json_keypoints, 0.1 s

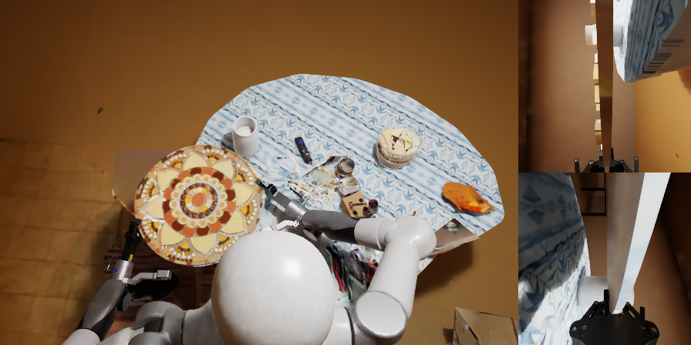R 488 4 99, 64 76 -3, 2 2 100, 6. L 353 420 99, 98 -20 -3, -3 -1 -100, 6. Camera 12 22 1320, 39 -2 -92, -3 -100 1
{"right": {"points": [411.0, -87.8, 102.4, 488.1, 3.6, 85.8, 488.7, 4.1, 111.7]}, "left": {"points": [235.4, 443.9, 102.3, 352.6, 420.1, 85.6, 353.5, 420.4, 111.4]}}

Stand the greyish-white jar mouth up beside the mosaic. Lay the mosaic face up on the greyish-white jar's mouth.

{"right": {"points": [387.6, -84.8, 146.8, 473.3, -0.9, 136.4, 473.5, -1.0, 156.4]}, "left": {"points": [262.0, 461.2, 148.7, 376.4, 425.6, 137.2, 376.7, 425.4, 157.2]}}
